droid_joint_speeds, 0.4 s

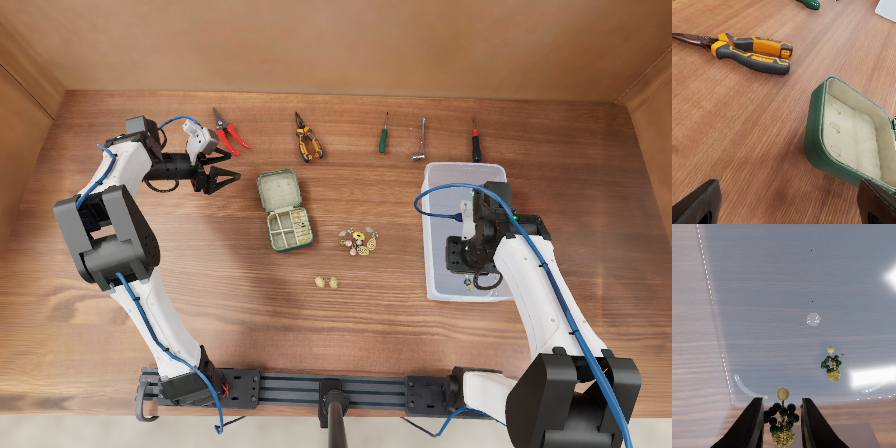R joints -1 83 56 -58 1 1, 256 -258 95, 9 -1 -100, -6 -100 1, 19. L joints 18 131 99 -52 60 71, 471 255 95, 33 -81 -48, -86 -47 19, 68. Camera 31 -4 857, 37 1 -93, 3 -100 0

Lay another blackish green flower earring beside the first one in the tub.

[-0.06, 0.43, -0.14, 0.31, -0.02, -0.08, 0.83, 0.00, 0.00, 0.00, 0.00, 0.00, 0.00, 0.28]
